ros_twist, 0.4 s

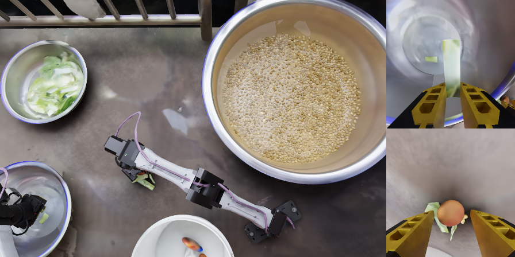R 401 23 26, -5 20 -98, 31 -93 -21, 64. L 426 369 131, 12 1 -99, 54 -84 5, 21. Camera 192 -170 1083, 23 -5 -97, -47 -88 -7

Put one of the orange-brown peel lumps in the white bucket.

right_twist: {linear: {x: 0.001, y: 0.001, z: 0.001}, angular: {x: 0.00, y: 0.01, z: 0.00}}
right_gripper: {position: 0.059}
left_twist: {linear: {x: 0.012, y: 0.052, z: -0.159}, angular: {x: -0.03, y: 0.21, z: 0.11}}
left_gripper: {position: 0.017}
